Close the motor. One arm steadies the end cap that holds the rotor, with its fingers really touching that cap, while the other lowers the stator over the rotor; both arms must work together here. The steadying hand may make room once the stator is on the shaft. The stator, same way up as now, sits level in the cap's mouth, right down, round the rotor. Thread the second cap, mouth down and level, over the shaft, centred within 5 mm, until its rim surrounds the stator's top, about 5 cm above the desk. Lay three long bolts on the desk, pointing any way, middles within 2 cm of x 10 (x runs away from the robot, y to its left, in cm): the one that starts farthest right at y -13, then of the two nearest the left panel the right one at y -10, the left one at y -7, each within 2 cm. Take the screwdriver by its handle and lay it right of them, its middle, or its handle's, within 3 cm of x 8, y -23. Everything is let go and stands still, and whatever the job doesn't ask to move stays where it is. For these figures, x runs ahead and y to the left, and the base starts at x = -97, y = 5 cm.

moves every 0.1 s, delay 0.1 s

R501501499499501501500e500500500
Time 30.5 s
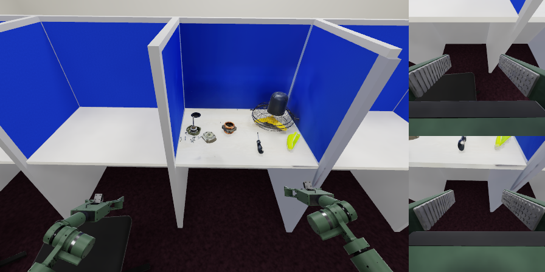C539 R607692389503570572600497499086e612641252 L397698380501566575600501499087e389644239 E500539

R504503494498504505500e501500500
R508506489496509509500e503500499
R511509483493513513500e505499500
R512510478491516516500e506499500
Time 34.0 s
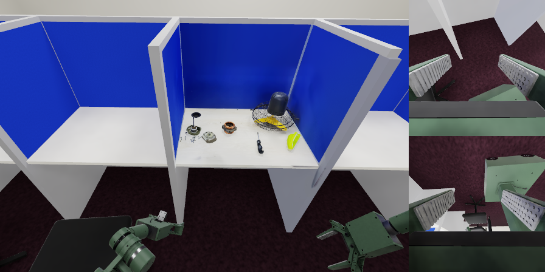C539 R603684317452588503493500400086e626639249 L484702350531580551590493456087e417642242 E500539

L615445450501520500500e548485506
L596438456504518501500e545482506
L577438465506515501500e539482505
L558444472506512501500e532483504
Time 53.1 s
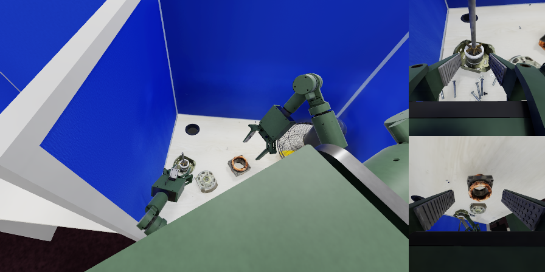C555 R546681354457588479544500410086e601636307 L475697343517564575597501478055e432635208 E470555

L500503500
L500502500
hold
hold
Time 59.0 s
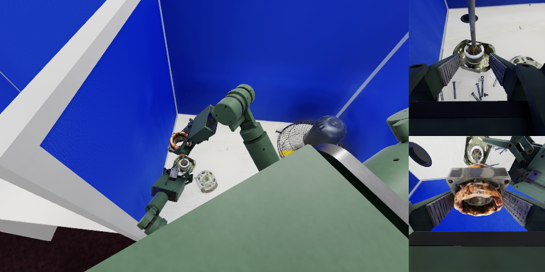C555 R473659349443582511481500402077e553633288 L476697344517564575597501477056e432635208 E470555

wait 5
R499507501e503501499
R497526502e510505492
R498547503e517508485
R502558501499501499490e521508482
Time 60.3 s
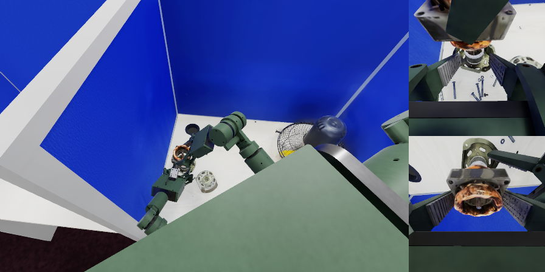C555 R473685350444582512479500402077e561637281 L476697344517564575597501477056e432635208 E470555

hold
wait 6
L499495494
L497489488
L496482481
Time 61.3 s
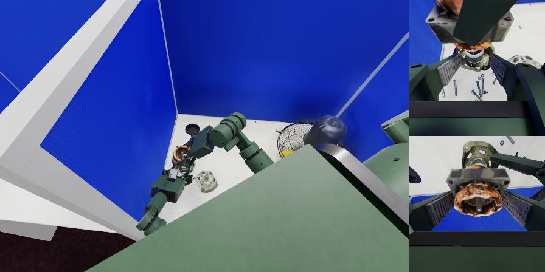C555 R473685350444582512479500402077e562637280 L475695341517564575598501478056e432636205 E470555

L495478475
L496482478e508504474
L497486483e513501477
L499493490
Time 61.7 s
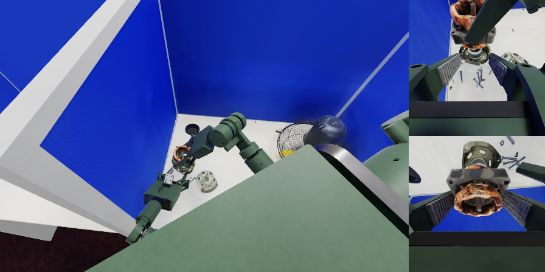C555 R473685350444582512479500402077e562637280 L472687332516564575597501478056e432638197 E470555

L501498497
L500500500
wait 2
L500501496499499499500e501500498
L501504486494497497500e506499496
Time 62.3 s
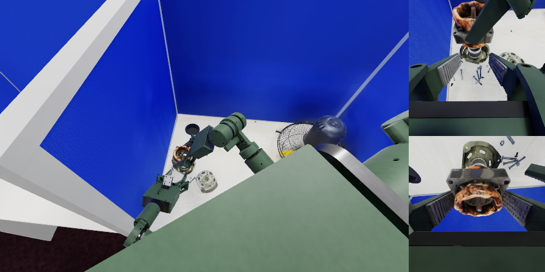C555 R473685350444582512479500402077e562637280 L473687331517565575598500478056e435637194 E470555

L504508473487496493500e511497495
L510508462483495490500e515496493
L516506453481496488500e517495492
L521502448481498488500e517494491
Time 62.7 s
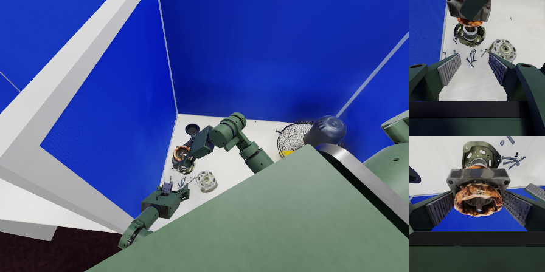C555 R473685350444582512479500402077e562637280 L476691315522579558598483487056e439636192 E470555

L522497450483499489500e516494493
L520495459486500490500e512495495
L513496475492501494500e508497497
L505498492497501498500e503499499
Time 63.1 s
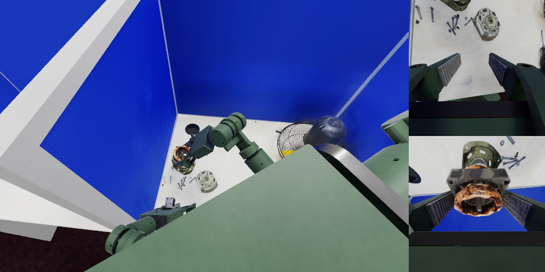C555 R473685350444582512479500402077e562637280 L484689298533585541594468492056e444634190 E470555

hold
hold
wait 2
R500502500500506500490
R501505501500512500490
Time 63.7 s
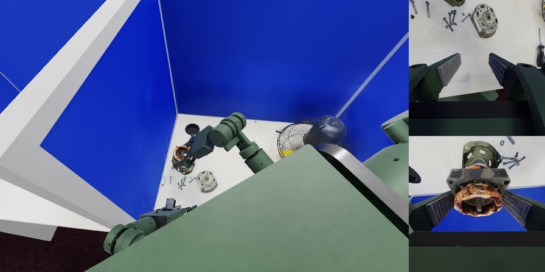C555 R473685351444582515475500403077e561637278 L484689298533585540594467492056e445634190 E470555

R500506499500513500490
R500505499500513500490
R500505498499512501490e504499485
R500506498499512501490e506499488
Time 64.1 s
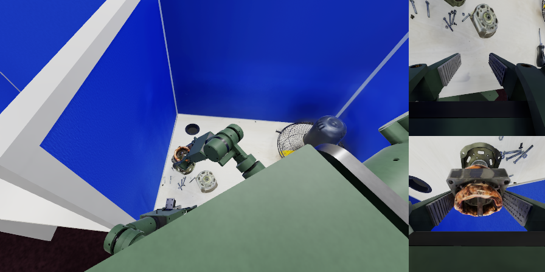C555 R473687350447581525457499410077e561636270 L484689298533585540594467492056e445634190 E470555

R501510500500507499490
R500512498
R500511500
R500510500e511504506
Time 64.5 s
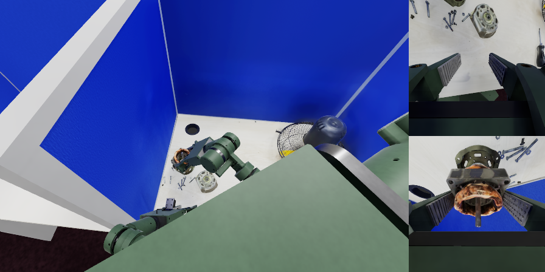C555 R473692350450582528451500413077e563636268 L484689298533585540594467492056e445634190 E470555

R500511500e512504507
R501514500
R501509500
R501508500
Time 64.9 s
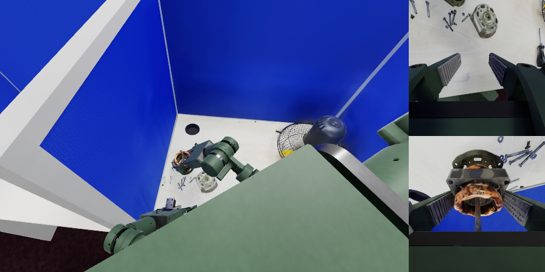C555 R473696350450582528451500413077e566637270 L484689298533585540594467492056e445634190 E470555

R500511500
R501509500
R501506500
R500503500500500500514
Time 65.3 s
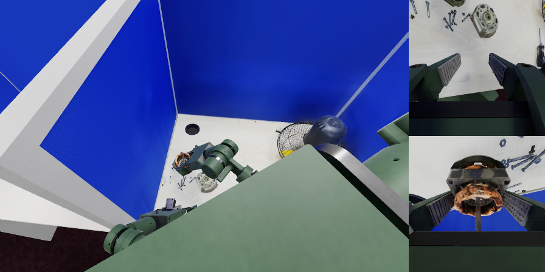C555 R473700350450582528451500413077e566637270 L484689298533585540594467492056e445634190 E470555

R500501500500500500509
R500500500500500500508
R501500500500500500505
hold
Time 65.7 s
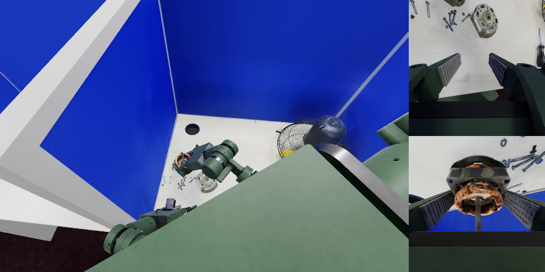C555 R473700350449581528451500413083e566637269 L484689298533585540594467492056e445634190 E470555

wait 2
R502492498
R505484497
R510473494e506500497
R515464491e507500495
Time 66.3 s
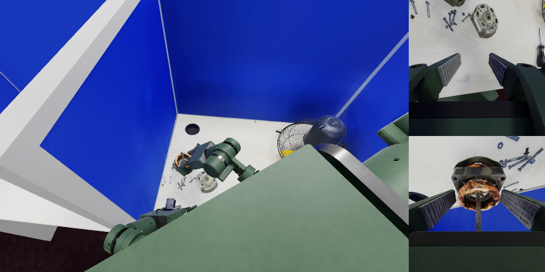C555 R476693349450582528451500413083e567637268 L484689298533585540594467492056e445634190 E470555

R519460490
R521459489
R517465490
R513472492
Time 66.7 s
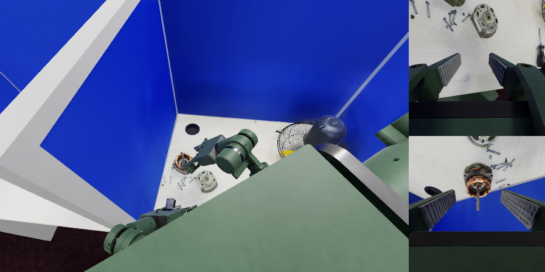C555 R484677344450582528451500413083e569637266 L484689298533585540594467492056e445634190 E470555

R506486496
R501496500
R500499500
hold
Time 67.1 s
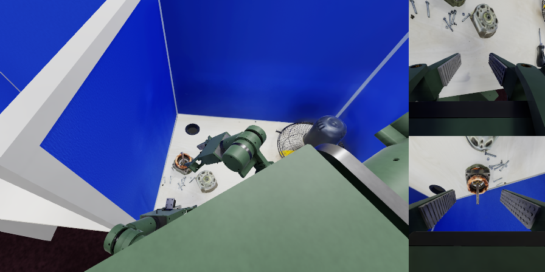C555 R486673343449582528451500413083e568636265 L484689298533585540594467492056e445634190 E470555

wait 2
R499502499499501500500e499500501
R498509497496503498500e497500506
R497517494492505496500e493501513
R498522493489508494500e490501519
R501525493487511492500e488500523
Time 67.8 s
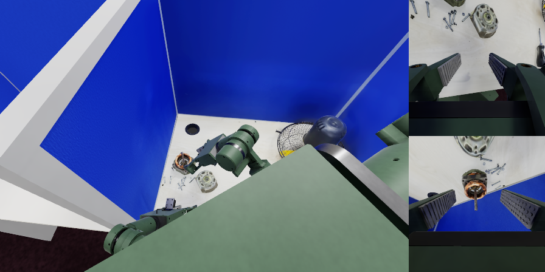C555 R485680341456587522444493418083e565637270 L484689298533585540594467492056e445634190 E470555

R504526494487513490500e487499526
R508525496488515488500e486498528
R513523499489516487500e486497528
R516519502491517487500e487496526
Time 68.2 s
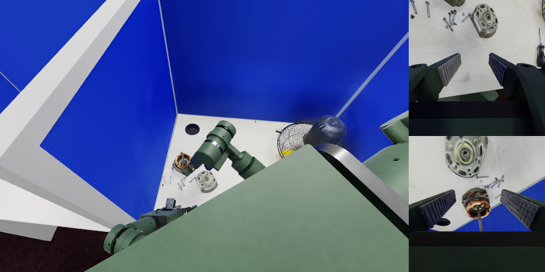C555 R489692338477597512425490435083e560636281 L484689298533585540594467492056e445634190 E470555

R517513503493516488500e488495524
R516509504496514489500e490495520
R513505505498511491500e492496515
R508502503498506495500e495497509
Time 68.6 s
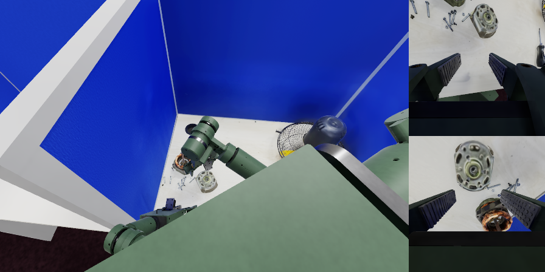C555 R496696339495600507412499453083e556634289 L484689298533585540594467492056e445634190 E470555

R503501501e498499503
hold
hold
hold
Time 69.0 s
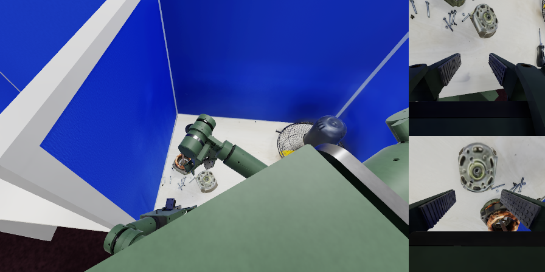C555 R497696340496600507411500455083e555634291 L484689298533585540594467492056e445634190 E470555

hold
R500506500
R501511499
R502513499
R502514499
R502514499500501500500
